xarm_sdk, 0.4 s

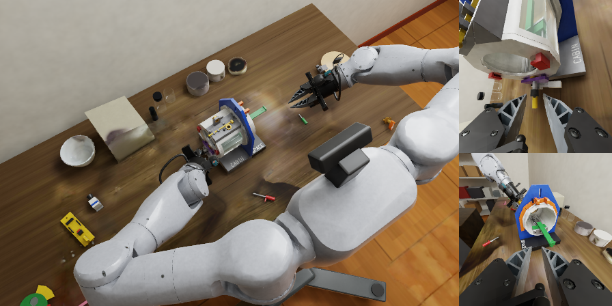R 363 -229 174, 26 85 -46, 95 -30 0, 16. L 404 107 97, 55 -46 -69, -80 -5 -60, 28. Camera -34 286 1134, 35 -23 -91, -56 -83 0
right.set_servo_cartesian([363.0, -229.5, 173.8, 179.9, -62.7, 72.8])
right.set_gripper_position(165)
left.set_servo_cartesian([403.7, 106.6, 97.3, -139.2, -23.4, -105.1])
left.set_gripper_position(286)

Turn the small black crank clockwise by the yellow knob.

right.set_servo_cartesian([363.0, -229.3, 173.8, 179.5, -62.7, 73.2])
right.set_gripper_position(170)
left.set_servo_cartesian([416.2, 130.6, 90.3, -156.3, -44.6, -101.1])
left.set_gripper_position(298)
